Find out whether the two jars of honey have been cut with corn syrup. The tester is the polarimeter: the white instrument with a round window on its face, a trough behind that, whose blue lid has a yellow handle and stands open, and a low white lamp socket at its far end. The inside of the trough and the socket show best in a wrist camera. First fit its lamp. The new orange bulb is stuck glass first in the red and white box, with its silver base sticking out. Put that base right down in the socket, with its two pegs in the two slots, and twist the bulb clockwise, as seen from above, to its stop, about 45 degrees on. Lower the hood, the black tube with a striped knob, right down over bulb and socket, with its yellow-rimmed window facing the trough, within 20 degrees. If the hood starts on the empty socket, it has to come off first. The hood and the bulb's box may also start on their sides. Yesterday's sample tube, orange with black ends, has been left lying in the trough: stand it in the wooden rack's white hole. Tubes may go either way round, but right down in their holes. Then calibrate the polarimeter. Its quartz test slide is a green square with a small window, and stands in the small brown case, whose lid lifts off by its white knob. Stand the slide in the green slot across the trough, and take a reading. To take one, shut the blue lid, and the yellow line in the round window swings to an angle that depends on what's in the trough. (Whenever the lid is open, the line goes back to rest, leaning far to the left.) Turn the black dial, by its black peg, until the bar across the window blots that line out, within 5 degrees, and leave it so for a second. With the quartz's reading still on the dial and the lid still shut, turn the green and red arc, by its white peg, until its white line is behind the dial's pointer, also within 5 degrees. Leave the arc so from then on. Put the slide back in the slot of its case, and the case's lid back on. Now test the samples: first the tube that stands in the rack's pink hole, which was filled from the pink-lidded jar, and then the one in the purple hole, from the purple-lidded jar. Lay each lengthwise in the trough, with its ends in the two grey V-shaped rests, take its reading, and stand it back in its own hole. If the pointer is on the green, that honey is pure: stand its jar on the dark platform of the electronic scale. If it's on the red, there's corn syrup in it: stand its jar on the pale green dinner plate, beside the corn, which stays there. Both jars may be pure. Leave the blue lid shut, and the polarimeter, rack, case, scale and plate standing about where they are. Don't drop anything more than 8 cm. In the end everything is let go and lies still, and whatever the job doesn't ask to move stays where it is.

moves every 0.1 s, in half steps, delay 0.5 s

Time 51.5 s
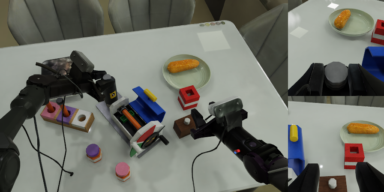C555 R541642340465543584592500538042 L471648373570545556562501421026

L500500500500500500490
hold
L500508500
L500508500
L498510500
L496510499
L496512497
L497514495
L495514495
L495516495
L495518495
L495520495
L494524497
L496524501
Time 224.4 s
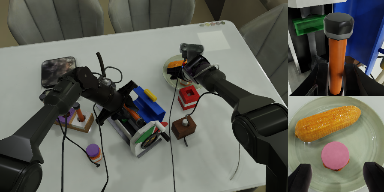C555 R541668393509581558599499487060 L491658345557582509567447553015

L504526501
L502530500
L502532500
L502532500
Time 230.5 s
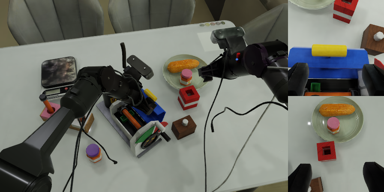C555 R552629363488583555598500521060 L501648353547581534562497422062

L497496504
hold
hold
hold
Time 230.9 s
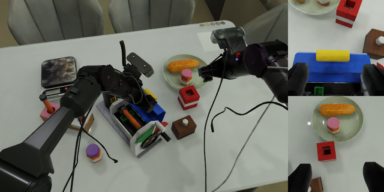C555 R552629363488583555598500521060 L501646355548579537562499422062

hold
L505508505
L511518510
L521536520
L528550525
L529546519
L524534512
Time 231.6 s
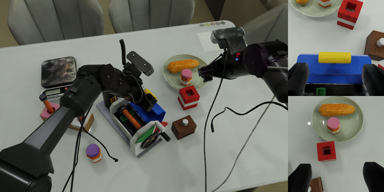C555 R552629363488583555598500521060 L501645355548579539562500422062

L515514506
L508500501
L504496499
L504496499
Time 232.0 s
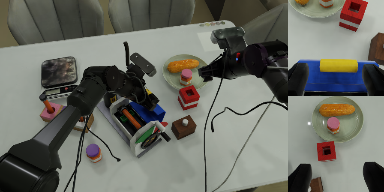C555 R552629363488583555598500521060 L503651359548579539563501422062

L504496499500500498474
L505496497500500498474
L502496498500500500487
L500496502500500500489
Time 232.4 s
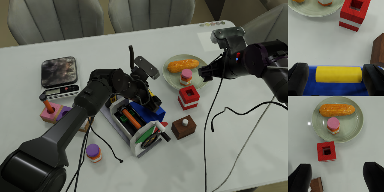C555 R552629363488582555598500521060 L505654360547579538562500422062

L500496502500500500489
L500496502500500500489
L491492493
L480488485
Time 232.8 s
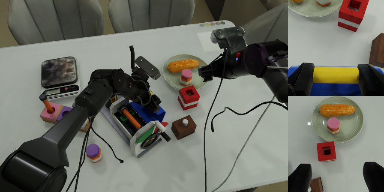C555 R552629363488582555598500521060 L506654359548579538562500422048

L455488464
L436490447
L423508437
L417526434
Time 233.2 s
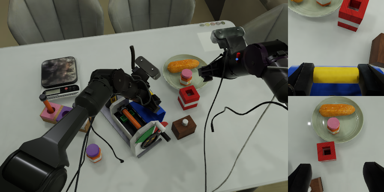C555 R552629363488582555598500521060 L506654359547580538562500422048

L423554437
L426576442500500502490
L442588454
L457596467
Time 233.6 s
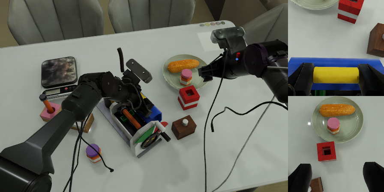C555 R552629363488582555598500521060 L498652353548579538562500422048

L475576482
L485558490
L493540495
L494530497
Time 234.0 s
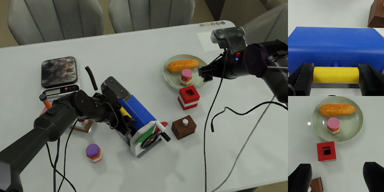C555 R552629363488582555598500521060 L485659343548579538562500422048

L496526497
L496524497
L498524498
L498520498
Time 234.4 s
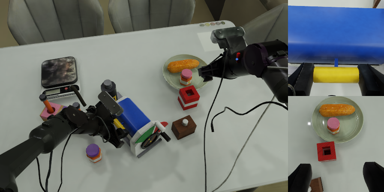C555 R552629363488582555598500521060 L481668339548578539562501422048

L500510498
L500506500
L500506500
R493508493 L500506498
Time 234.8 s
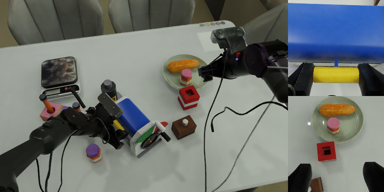C555 R552629363488582555598500521060 L481669339548578539562501422048

R488516484502496500500 L502506498
R469540463508490501492 L502506498
R453558442516484503492 L500506500
R432576418523476506480 L500506500
R424586405529470509484 L500506500
R422592394535466512486 L502506498
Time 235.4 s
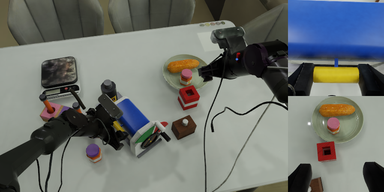C555 R552629362488582555598500521060 L480670339548579539562501422048

R421594388538462514493 L502506498
R422590390536462518500 L500506498
R426586395533460521500 L500506500
R435568427527468519500 L500506500
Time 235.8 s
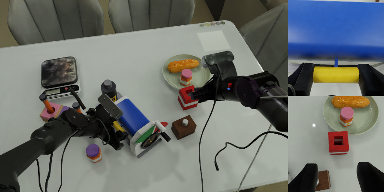C555 R544640352481578559595500531041 L480670339548579539562501422048

R438556456520474517500 L500506500
R454538485511484510500 L502506498
R467526501505490505500 L502506498
R480516501502494502500 L500506500
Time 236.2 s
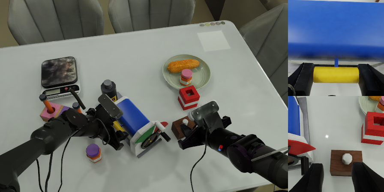C555 R532658332462565566587500550032 L480670339548579539562501422048

R486510498 L500506500
R488504498 L500506500
R490502498 L502506498
R490502498 L502506498
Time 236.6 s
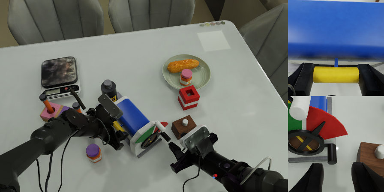C555 R524666326450555567580500560032 L480670339548579539562501422048

R490502498 L500506500
R492502499 L500506500
R494502499 L500506500
L500506498
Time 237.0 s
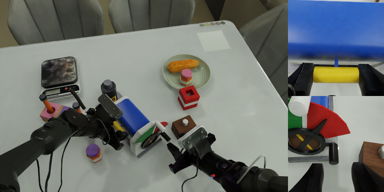C555 R524667326449555566580500561032 L480670339548579539562501422048

L500506498
L502506498
L502506498
R495506507 L500506500
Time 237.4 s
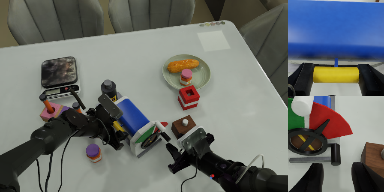C555 R523667326448555566579501561032 L480670339548579539562501422048

R488512514 L500506500
R475520528 L500506500
R467524541 L500506498
R472520538 L500506498
R479514529 L502506500
